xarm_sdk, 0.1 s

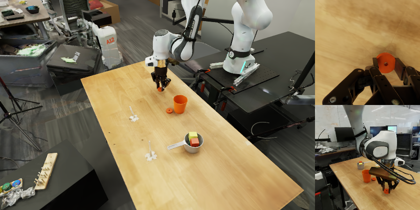R 507 -79 34, 1 0 -100, -37 93 0, 35. Camera 935 747 755, -32 -66 -68, -89 45 -1
arm.set_servo_cartesian([507.4, -79.2, 34.1, -179.9, 0.9, -158.1])
arm.set_gripper_position(340)

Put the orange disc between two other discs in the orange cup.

arm.set_servo_cartesian([498.1, -45.6, 114.6, -179.9, -0.1, -158.1])
arm.set_gripper_position(0)
